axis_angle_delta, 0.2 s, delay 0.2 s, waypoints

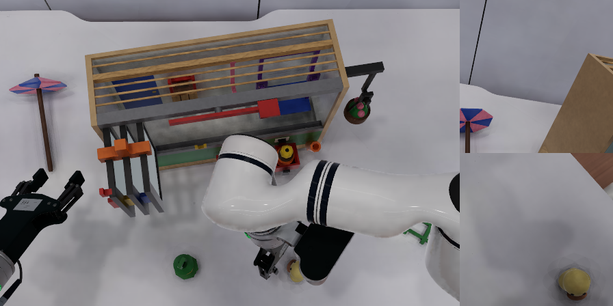R 245 -74 65, -12 -21 -97, -82 57 -2, 53. L 330 238 190, 81 -31 -50, -16 -93 33, 53. Camera 156 4 868, 30 0 -96, -1 -100 0

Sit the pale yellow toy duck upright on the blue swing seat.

right position: -0.7 -0.2 -0.7; rotation: -0.05 1.00 -0.03 0.5; gripper: 5.4
left position: -0.1 0.0 0.0; gripper: 5.4
